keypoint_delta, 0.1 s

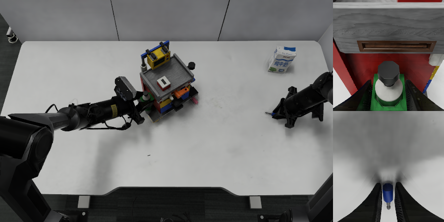R 384 825 378, -26 96 7, -27 -1 -96, 13. L -66 744 395, 72 49 49, 56 0 -83, 32. Camera 840, 0 90 43, 100 0 0

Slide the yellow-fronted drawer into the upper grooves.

R500498500496499487504499513 L500500500482500526518500473
